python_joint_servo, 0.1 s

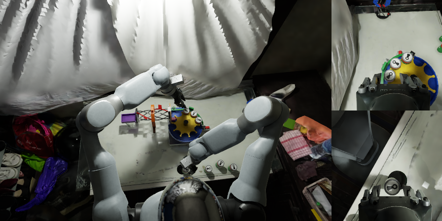R joints -129 -73 61 128 58 -23 -14, 230 -84 54, -10 15 -98, 86 52 0, 53. L joints -49 -78 100 -68 -83 26 51, 553 -101 263, 0 -48 -88, -100 1 0, 46. Camera 14 46 1230, 46 -3 -89, -8 -100 0
right.servo_j([-2.244, -1.276, 1.058, 2.236, 1.011, -0.396, -0.252])
right.gripper.move(0.053)
left.servo_j([-0.847, -1.365, 1.745, -1.192, -1.447, 0.449, 0.886])
left.gripper.move(0.046)

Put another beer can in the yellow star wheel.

right.servo_j([-2.261, -1.283, 1.055, 2.227, 1.008, -0.401, -0.240])
left.gripper.move(0.045)
